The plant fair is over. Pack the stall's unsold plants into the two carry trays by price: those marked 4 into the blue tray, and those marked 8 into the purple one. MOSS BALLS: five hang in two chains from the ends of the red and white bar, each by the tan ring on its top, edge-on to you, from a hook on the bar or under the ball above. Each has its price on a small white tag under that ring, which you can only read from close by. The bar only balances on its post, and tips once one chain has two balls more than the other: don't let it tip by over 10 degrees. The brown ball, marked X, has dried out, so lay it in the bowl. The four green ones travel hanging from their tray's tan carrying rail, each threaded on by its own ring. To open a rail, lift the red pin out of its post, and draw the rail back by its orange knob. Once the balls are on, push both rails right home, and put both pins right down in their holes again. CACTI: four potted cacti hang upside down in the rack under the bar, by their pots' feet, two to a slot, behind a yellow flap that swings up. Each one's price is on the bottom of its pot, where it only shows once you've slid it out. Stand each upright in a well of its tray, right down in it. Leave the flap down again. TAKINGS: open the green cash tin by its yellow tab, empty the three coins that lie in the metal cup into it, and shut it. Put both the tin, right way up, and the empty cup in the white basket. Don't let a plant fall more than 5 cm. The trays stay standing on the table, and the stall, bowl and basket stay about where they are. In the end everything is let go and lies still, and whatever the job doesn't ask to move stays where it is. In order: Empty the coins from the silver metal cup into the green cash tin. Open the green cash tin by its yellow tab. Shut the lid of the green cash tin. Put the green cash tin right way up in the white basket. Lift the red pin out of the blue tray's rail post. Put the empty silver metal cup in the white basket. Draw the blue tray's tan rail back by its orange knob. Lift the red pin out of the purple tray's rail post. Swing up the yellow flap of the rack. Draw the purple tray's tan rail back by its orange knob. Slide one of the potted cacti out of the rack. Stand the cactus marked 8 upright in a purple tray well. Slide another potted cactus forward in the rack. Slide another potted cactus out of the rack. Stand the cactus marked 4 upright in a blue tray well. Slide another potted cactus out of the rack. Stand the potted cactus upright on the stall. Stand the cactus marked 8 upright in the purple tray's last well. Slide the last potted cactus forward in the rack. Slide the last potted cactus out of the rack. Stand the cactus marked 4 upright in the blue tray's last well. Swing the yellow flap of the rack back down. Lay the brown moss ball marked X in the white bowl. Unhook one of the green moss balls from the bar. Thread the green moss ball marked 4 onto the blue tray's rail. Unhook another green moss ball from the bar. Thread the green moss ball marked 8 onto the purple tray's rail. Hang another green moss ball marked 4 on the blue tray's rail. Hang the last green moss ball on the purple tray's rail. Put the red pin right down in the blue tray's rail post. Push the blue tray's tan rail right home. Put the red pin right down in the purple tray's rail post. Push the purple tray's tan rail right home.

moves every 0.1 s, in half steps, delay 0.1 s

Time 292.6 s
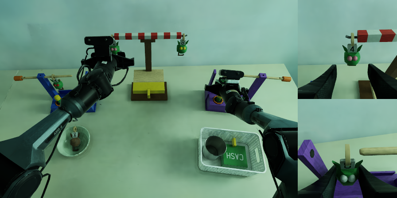C555 R576660386510550586599504486036 L465615382499541591600499501056

R509494504503500496490
R508496502
R504498503502500499504
hold
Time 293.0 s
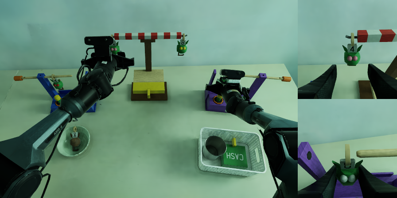C555 R577660386511549586599503486036 L465615382499541591600499501056

R500498500502500499490
hold
R500500500500500500504
hold
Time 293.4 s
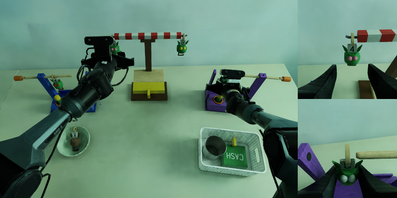C555 R577659387511548587599502486036 L465615382499541591600499501056

R499502498500500500490
R504504498 L501508527
R508504498500500500504 L502516546
R507506496 L500516543
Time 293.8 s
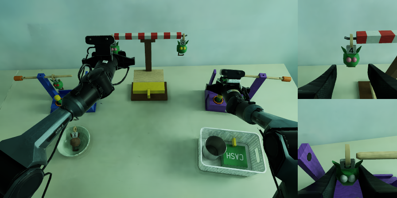C555 R577659387511548587599502486036 L465616384499541591600500501056

R505506497498500501490 L498518542500502500500
R503506496 L495514541
R502508495497500499504 L497510540
R500508496 L496508536
